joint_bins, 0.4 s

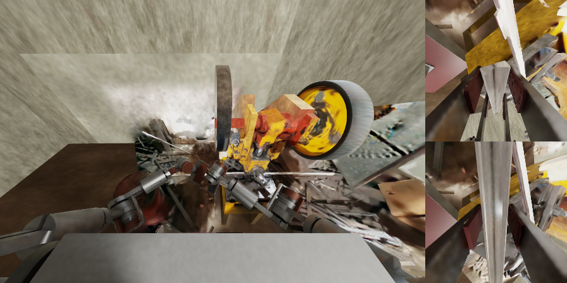R joints 138 -104 -143 -55 3 87 -14, 502 -43 72, 43 -17 -88, 79 -39 47, 30. L joints -115 -93 141 -69 -36 58 -101, 539 31 71, 13 -55 -83, 82 -41 40, 30. Torso joints 168. Base. Camera 58 0 886, 74 0 -68, 0 -100 0

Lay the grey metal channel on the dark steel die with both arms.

130 136 125 122 140 117 103 47 138 129 127 112 155 129 90 45 128 128 128 128
